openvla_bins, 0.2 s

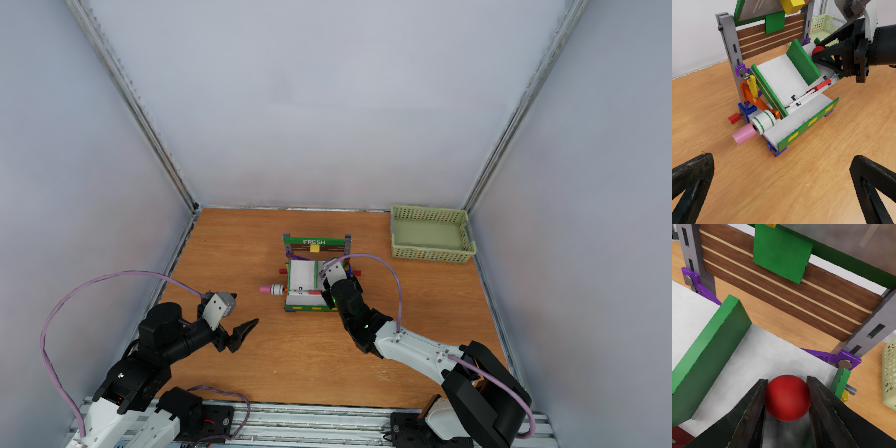R -5 144 812, -27 -46 85, 89 -45 4, 27. L -230 212 687, 63 -25 74, 72 54 -43, 92. Camera 895, 0 -63 -77

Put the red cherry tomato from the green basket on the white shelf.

127 127 132 128 128 128 74 128 128 128 128 128 128 254
